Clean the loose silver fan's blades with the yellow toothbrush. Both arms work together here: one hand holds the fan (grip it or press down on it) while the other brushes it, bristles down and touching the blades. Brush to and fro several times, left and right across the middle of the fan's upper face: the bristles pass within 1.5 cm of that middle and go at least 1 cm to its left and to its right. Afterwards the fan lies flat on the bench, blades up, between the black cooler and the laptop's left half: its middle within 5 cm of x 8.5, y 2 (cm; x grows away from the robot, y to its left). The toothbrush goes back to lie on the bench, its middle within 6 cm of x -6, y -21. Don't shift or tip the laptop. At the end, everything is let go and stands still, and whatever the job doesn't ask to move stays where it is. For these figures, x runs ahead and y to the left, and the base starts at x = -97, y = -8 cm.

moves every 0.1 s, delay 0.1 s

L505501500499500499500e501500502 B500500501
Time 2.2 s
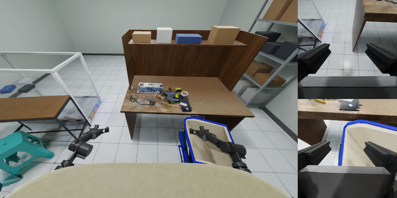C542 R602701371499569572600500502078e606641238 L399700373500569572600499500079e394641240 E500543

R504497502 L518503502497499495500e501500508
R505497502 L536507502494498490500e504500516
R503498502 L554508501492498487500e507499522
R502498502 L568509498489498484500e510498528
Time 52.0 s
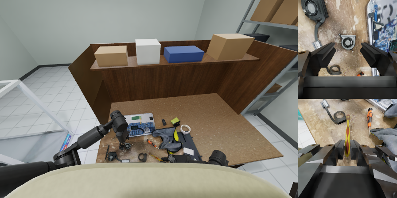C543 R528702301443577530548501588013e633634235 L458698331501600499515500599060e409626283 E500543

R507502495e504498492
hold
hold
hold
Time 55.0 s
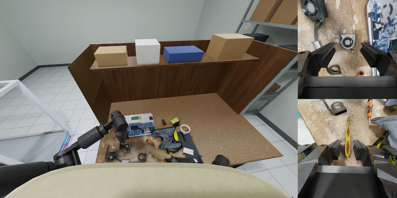C543 R530705300444577531548500588030e635633232 L458698331501600499515500599060e409626283 E500543

R500489500
R500490500
R500487500
R501486500
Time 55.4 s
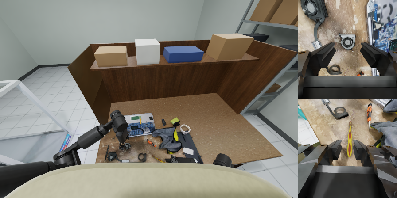C543 R529700299443577530548501588030e636633233 L458698331501600499515500599060e409626283 E500543

R501486501e506496510
R500487500e506496511
R500486501
R500488500
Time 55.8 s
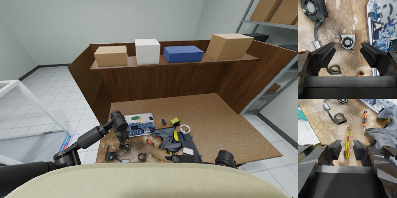C543 R530694300444577530549501587030e639630238 L458698331501600499515500599060e409626283 E500543

R502494503
R502498503
hold
hold
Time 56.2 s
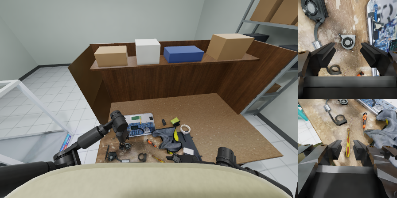C543 R530693300444577531548500588030e644627245 L458698331501600499515500599060e409626283 E500543

hold
hold
hold
hold
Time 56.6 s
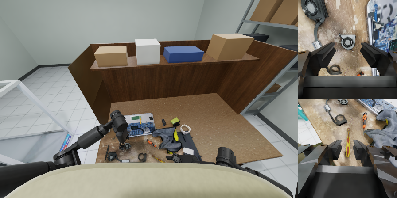C543 R530693300444577531548500588030e644627245 L458698331501600499515500599060e409626283 E500543

hold
hold
hold
hold
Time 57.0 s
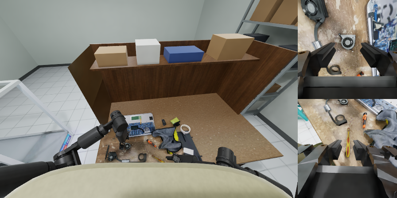C543 R530693300444577531548500588030e644627245 L458698331501600499515500599060e409626283 E500543

hold
hold
hold
hold
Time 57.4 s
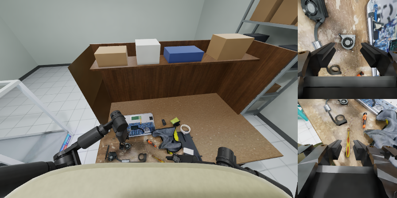C543 R530693300444577531548500588030e644627245 L458698331501600499515500599060e409626283 E500543

done
